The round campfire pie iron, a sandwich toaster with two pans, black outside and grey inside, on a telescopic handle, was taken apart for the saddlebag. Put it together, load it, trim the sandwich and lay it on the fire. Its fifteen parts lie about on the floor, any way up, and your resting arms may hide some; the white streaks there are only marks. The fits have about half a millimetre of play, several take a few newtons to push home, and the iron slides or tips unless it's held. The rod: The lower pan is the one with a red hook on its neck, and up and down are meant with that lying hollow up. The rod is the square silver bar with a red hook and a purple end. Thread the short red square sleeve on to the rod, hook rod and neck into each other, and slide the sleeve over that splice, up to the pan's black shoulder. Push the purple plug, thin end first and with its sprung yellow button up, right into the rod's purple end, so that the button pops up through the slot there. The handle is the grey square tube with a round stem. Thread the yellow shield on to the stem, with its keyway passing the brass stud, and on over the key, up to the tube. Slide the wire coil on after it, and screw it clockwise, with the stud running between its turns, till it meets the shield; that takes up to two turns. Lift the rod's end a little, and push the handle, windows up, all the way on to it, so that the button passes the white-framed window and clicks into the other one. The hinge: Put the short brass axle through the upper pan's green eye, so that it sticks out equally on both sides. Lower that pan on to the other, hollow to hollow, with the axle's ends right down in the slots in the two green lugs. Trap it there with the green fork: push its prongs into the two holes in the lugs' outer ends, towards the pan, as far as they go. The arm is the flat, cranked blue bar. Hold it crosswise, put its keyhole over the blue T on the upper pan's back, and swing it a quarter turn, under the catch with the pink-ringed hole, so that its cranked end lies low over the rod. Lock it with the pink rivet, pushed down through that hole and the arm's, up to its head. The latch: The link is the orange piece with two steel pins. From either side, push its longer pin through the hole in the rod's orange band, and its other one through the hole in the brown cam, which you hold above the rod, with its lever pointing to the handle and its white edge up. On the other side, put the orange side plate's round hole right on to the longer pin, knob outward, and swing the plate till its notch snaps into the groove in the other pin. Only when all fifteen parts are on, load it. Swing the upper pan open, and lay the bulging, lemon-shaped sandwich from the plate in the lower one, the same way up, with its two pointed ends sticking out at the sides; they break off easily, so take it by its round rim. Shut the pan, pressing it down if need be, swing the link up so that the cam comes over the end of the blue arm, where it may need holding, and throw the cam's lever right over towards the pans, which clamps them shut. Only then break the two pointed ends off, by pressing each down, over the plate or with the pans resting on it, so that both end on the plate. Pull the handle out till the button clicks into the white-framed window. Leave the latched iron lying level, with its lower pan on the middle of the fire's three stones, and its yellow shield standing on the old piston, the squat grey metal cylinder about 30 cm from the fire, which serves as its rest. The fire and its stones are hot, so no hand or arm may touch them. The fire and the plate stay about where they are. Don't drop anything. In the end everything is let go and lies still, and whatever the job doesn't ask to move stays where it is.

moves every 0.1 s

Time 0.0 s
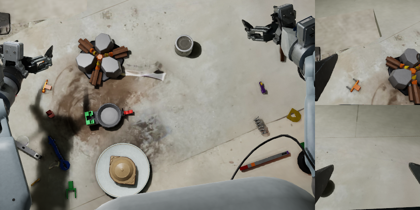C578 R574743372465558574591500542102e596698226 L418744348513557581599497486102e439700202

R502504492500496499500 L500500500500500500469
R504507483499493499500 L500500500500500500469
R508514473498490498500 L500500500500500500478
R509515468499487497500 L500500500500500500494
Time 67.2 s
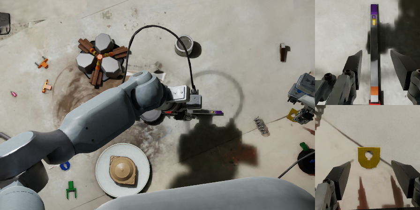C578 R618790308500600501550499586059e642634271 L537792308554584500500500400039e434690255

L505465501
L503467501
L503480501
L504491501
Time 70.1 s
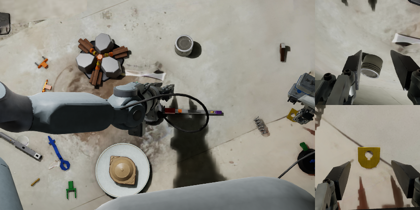C578 R618790308500600501550499586059e642634271 L511780326538582543408529526040e418657279

L467504480511533515500e491470511
L461506477510533516500e492470510
L456508473508533516500e493470509
L449509471506532517500e493470508
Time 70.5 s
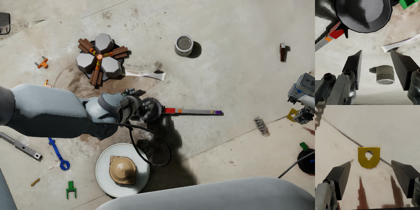C578 R618790308500600501550499586059e642634271 L496782316538585536429502570040e414645283

L442508470505531518500e493470506
L437507470504530518500e493470505
L432506470502528518500e493471503
L428503471501526517500e493471502
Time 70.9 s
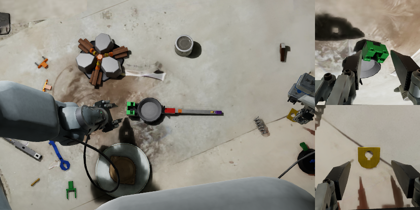C578 R618790308500600501550499586059e642634271 L471785303529592525469484594040e412633285

L427499473500525517500e493472501
L425497473499523517500e494473500
L427494475498521516500e495474499
L428491476498520516500e495476498
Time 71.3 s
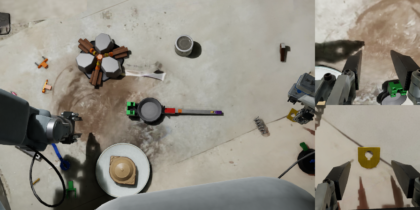C578 R618790308500600501550499586059e642634271 L442784291513598516507483598040e409622285

L432488479498518515500e495477498
L436487479497516514500e496479497
L441486482498514512500e496481497
L447485484498513511500e496483497
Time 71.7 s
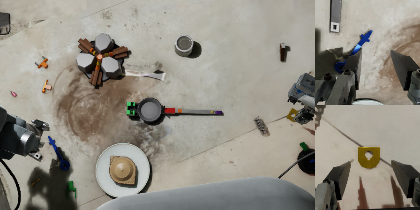C578 R618790308500600501550499586059e642634271 L419779284499599512530489595040e408614284

L452486485497511510500e497485497
L460487487498509508500e497487497
L466488489498507507500e497489497
L474490490498506506500e498491497
